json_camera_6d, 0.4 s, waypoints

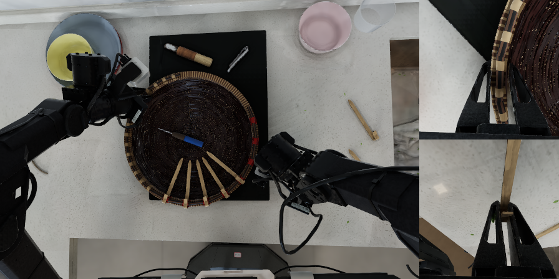R 211 95 627, 26 12 96, 37 -93 2, 7. L -156 -109 683, 41 -29 86, 71 69 -11, 14. Camera 706, -10 -5 -99
{"right": {"position": [0.211, 0.095, 0.627], "rotation": [-0.892, -0.352, 0.284, 0.372, -0.928, 0.017], "gripper": 0.007}, "left": {"position": [-0.156, -0.109, 0.683], "rotation": [0.570, -0.659, -0.492, 0.711, 0.695, -0.107], "gripper": 0.014}}

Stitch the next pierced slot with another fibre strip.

{"right": {"position": [0.195, 0.089, 0.627], "rotation": [-0.899, -0.342, 0.274, 0.360, -0.933, 0.015], "gripper": 0.000}, "left": {"position": [-0.151, -0.107, 0.683], "rotation": [0.575, -0.656, -0.488, 0.706, 0.700, -0.110], "gripper": 0.000}}
